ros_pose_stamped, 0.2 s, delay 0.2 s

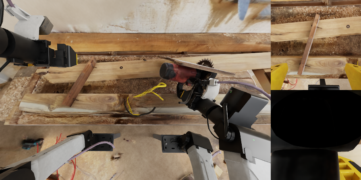R 216 -232 147, 74 16 -65, -5 -96 -29, 29. L 271 274 308, 45 1 -89, 0 -100 -1, 94. Camera 58 7 553, 40 1 -92, 1 -100 -1
right_pose: {position: {x: 0.2162, y: -0.2321, z: 0.1470}, orientation: {x: -0.904, y: 0.082, z: -0.401, w: 0.123}}
right_gripper: {position: 0.0294}
left_pose: {position: {x: 0.2711, y: 0.2737, z: 0.3081}, orientation: {x: -0.972, y: -0.001, z: -0.233, w: 0.007}}
left_gripper: {position: 0.0940}

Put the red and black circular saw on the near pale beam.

right_pose: {position: {x: 0.2298, y: -0.2517, z: 0.2005}, orientation: {x: -0.853, y: 0.184, z: -0.432, w: 0.228}}
right_gripper: {position: 0.0000}
left_pose: {position: {x: 0.2711, y: 0.2737, z: 0.3082}, orientation: {x: -0.972, y: -0.001, z: -0.234, w: 0.007}}
